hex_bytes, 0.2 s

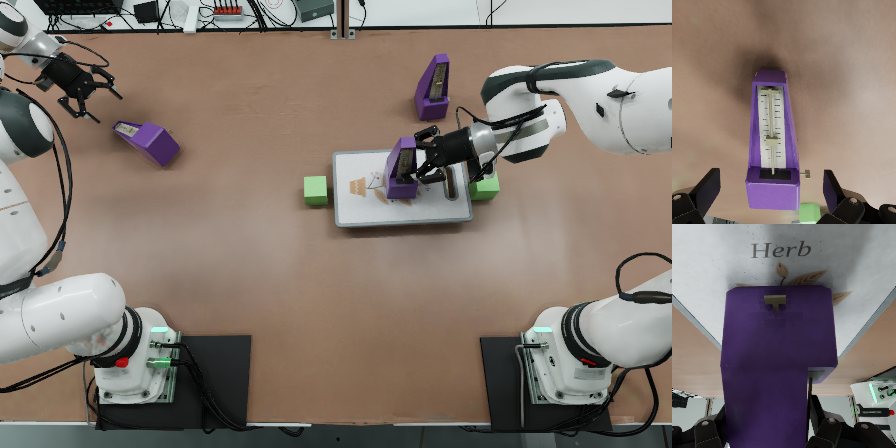R 155 889 490, -84 54 -2, 2 0 -100, 68. L -649 932 688, 56 76 -33, 51 0 86, 89. Camera 1041, -2 94 35, 100 2 0

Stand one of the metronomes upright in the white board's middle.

7E87EE8078047F68060008077EC93D800800800003
